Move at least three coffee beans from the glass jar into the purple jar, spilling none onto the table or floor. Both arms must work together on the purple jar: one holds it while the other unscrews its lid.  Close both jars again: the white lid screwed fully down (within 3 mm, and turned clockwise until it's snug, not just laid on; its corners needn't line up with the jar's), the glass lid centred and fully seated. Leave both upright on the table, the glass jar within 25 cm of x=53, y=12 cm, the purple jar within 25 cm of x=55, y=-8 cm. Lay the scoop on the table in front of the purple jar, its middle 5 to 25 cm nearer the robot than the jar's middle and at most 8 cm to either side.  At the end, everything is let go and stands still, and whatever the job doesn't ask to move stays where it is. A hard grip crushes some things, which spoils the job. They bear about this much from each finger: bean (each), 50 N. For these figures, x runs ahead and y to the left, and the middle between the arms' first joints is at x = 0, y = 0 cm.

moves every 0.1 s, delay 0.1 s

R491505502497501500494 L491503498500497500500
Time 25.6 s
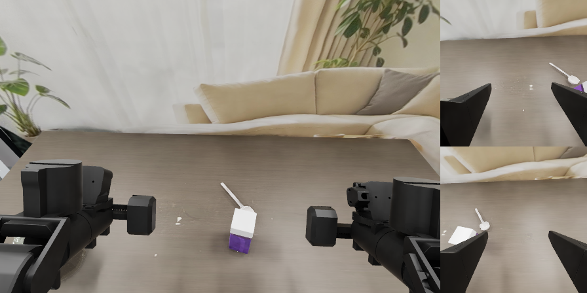C544 R561605310501565576600502497087 L450605316503564577600501496086

R483510504493502501494 L481507495499494500500
R469518507487504502500 L465513492498489499500
R461522509484505503500 L455516489498485499500
R452528511481506503500 L447519487497483499500
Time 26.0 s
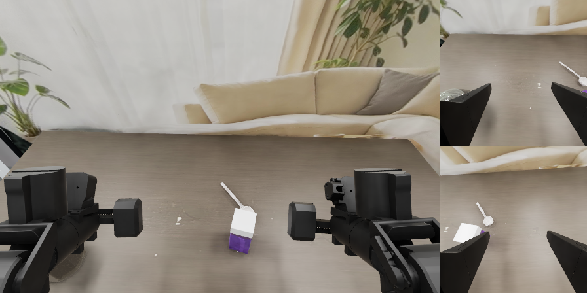C544 R552610312503574567600503493081 L440609314494565575600500508086

R449529512479507503500 L444519487497482499500
R446530512478507503500 L442521486497481499500
R447530512479507503500 L442521485497481499500
R453527511481506503500 L447518487497483499500
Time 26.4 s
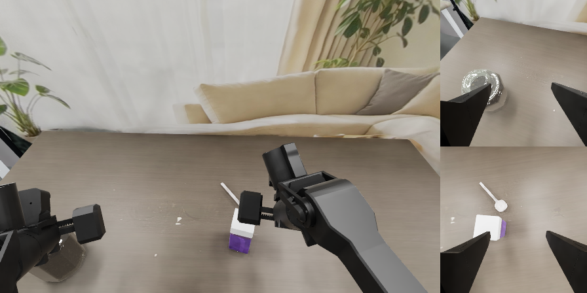C544 R531622317505590543599503483080 L417616309476569569594499533086

R457524510483505503500 L453516489498485499500
R469516506487504502500 L468512492499490499500
R480512504491503501500 L477508494499493500500
R491505502496501500500 L490504498499497500500
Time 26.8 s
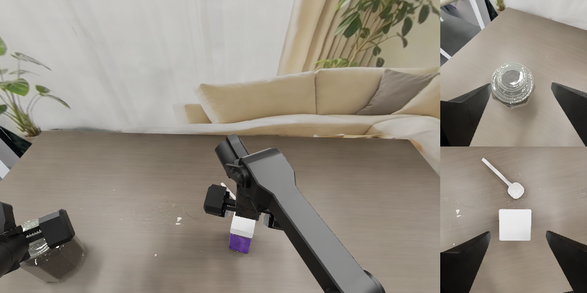C544 R516631321504597523597501476080 L400622305465571561587500550086

R497501501 L497501500
hold
hold
hold
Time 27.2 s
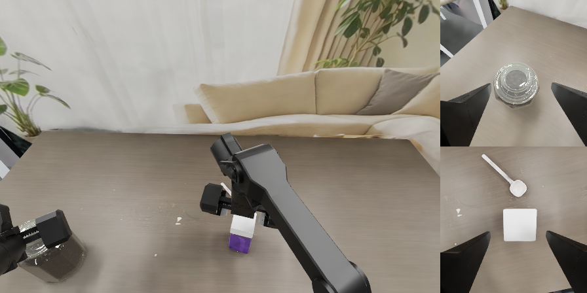C544 R514632321504598520597501475080 L399623305464571560586500551086

hold
R501508502 L496505504
R501515503 L492510507
R501521505501500501500 L489514510500499501500
R501523505 L488516512
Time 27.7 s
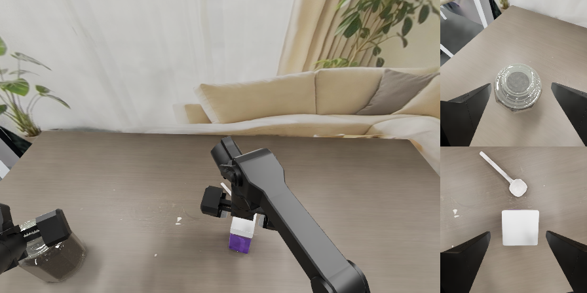C544 R515636322504598520597501475080 L397626307464571560586500552086

R501520505 L490514510
R501516503 L492510508
R501508502 L496506504
R500502501 L498502502
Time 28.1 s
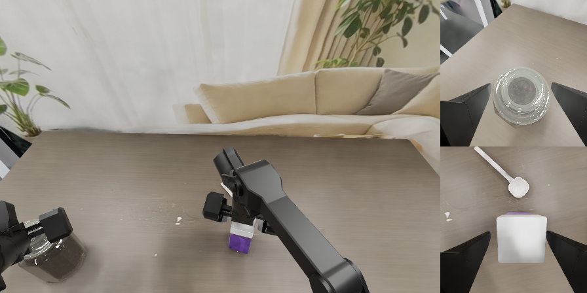C544 R515643323504598521597502475080 L393631311463571560585500553086

hold
hold
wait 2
R500500500500501500492 L500500500500499500492
R500500499500501500492 L500500500501499500492
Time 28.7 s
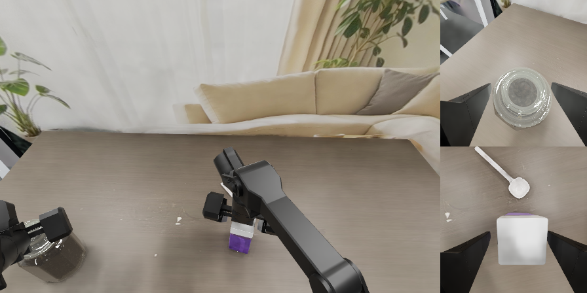C544 R515643323504598521597502475077 L393631311463571560585501553083

R501500500500501500485 L500500500500500500485
R501500500500500500485 L500500500500500500485
R500500500500500500485 L500500500500500500485
R500500500500500499485 L500501499500500500485
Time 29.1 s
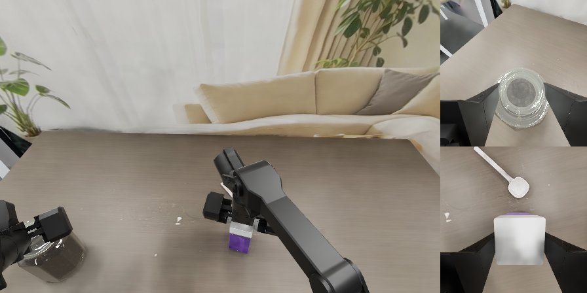C544 R515643323504598521597502475056 L393631311463571560585500553060

R500500500500500500492 L500500499500500500492
R500500500500500500485 L500501500500500500485
R500500500500500500492 L500500501500500500485
R500500500500500500492 L501500500500500500492
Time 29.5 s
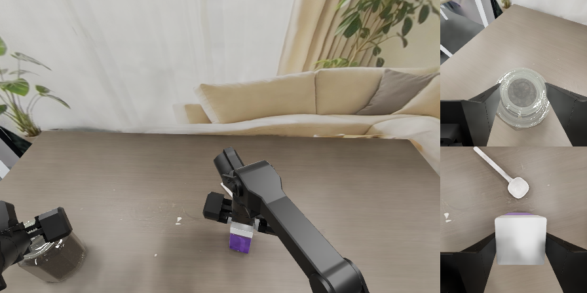C544 R515643323504598521597501475054 L393631311462571560585500553057

R500500500500500500492 L500499500500500500492
R500492500 L505500504500502500492
R500483499 L510500509500504500490
R500480500 L513500511500504500490
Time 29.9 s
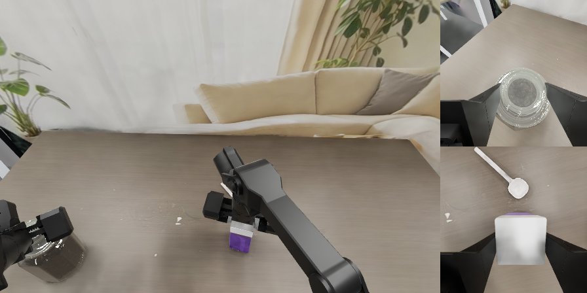C544 R515641323504598521597501475054 L394631312463571560586501552057

R500482500 L513500512500504500490
R500490500 L512500511500504500490
R500496500 L512500510500504500490
L507500506
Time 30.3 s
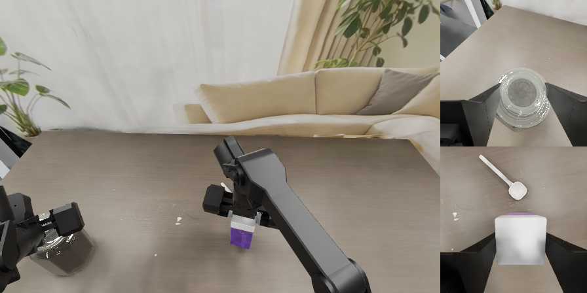C544 R515636323504598521597501475054 L399631316466570562588501547057

L503500503
hold
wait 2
R502500497500495500490 L507500507500502500490
R504501493500489499490 L515499514500505500490
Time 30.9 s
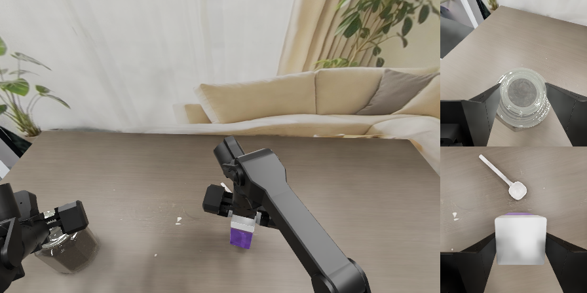C544 R515636323504598521597501475054 L401631317467570563589501545057

R508501487500481499490 L522500519500508500490
R510500483501475499490 L525500522500509499490
R512500481501470499490 L526499523500509500490
R512501479501468499490 L526499522501508500490
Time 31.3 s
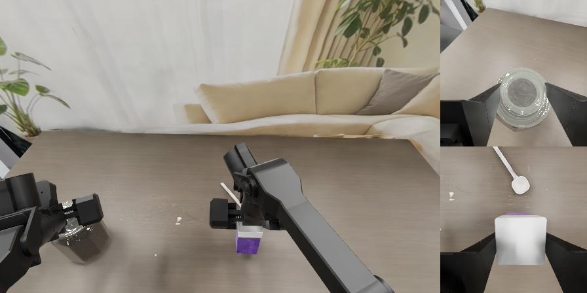C544 R519636318499598521600501503054 L409631325474571566593501536056

R513501478500468499490 L527499522501509500490
R513501478500468499490 L525499523500508500490
R512501479501469499490 L525499522500508500490
R512503480501470499490 L526499522500507500490
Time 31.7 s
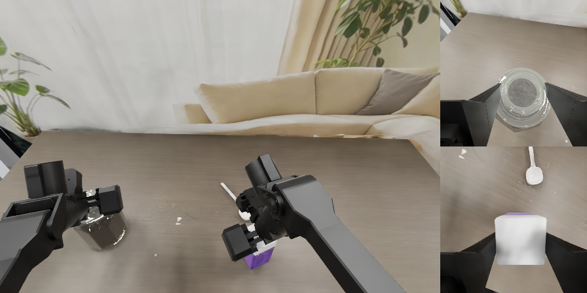C544 R524636309490598519589500546054 L419631333481570568597501525056

R509509485501478499490 L525500522500507500490
R506516489500485500490 L525499522500507500490
R503518495500493500490 L522499519500506500490
R500517499 L519500516500506500490
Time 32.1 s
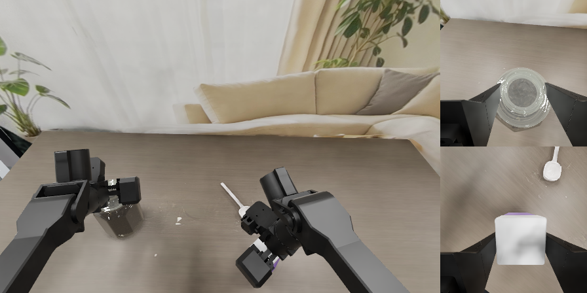C544 R527640304485598516573500568054 L429631342488571570599501516056

R500510501 L509489507501503499490
R500503500 L502478501
L487478485500496500490
L474482472501491501490
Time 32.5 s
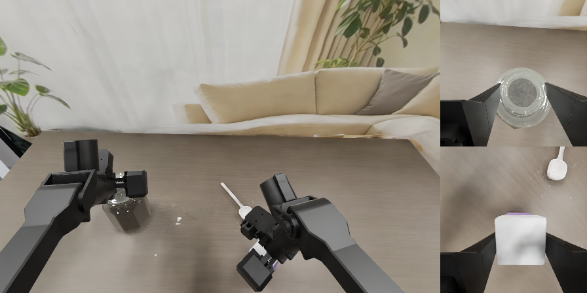C544 R527643304485598516572500570054 L432627343491571570599500513056

L461493459500487500490
L456498453500484500490
L457511454500485500490
L460521458501486500490
